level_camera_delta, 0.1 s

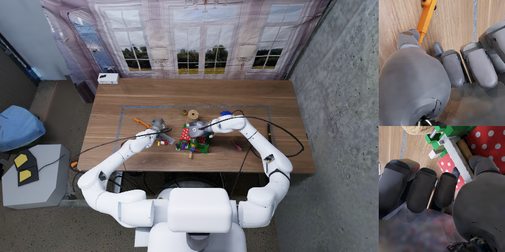R 52 1220 620, 8 86 50, 97 4 -22, 21, tips -63 -145 232, -60 -171 231, -26 -135 139, -12 -143 129, 5 -151 122. L -206 1299 684, -58 71 41, 57 -1 82, 29, tips -69 149 218, -69 188 218, -32 147 125, -13 153 117, 9 153 118. Camera 1335, 1 88 48, 100 -1 0

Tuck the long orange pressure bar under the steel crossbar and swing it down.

R500500500500500500503t501499500i500501500r500500500 L489512506500500500499t500500500i500500500m500500500
